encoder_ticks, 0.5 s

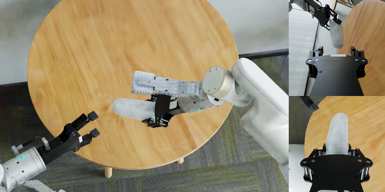R joints 47 21 -48 -80 -3 44 63, 477 4 123, 13 57 -81, 98 -20 1, 39. L joints -27 58 61 -83 39 -32 20, 448 142 132, 53 -83 -19, -25 6 -97, 68. Camera 178 40 1056, 34 -3 -94, -8 -100 0
2583,2283,1499,1136,2009,2543,2760,39,1738,2706,2747,1102,2496,1679,2271,68

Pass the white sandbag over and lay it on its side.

2585,2282,1498,1138,2011,2541,2761,20,1722,2637,2754,1121,2507,1715,2240,69
